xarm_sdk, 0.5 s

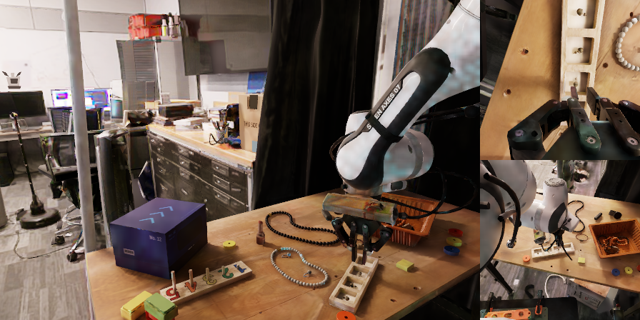R 422 -180 50, -1 -1 -100, 98 20 -1, 15. Camera 128 478 466, 70 -67 -25, -69 -72 -3
arm.set_servo_cartesian([421.9, -179.6, 50.0, -179.2, 0.2, 101.8])
arm.set_gripper_position(154)

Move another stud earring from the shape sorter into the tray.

arm.set_servo_cartesian([418.7, -174.9, 54.3, -179.6, 0.0, 101.1])
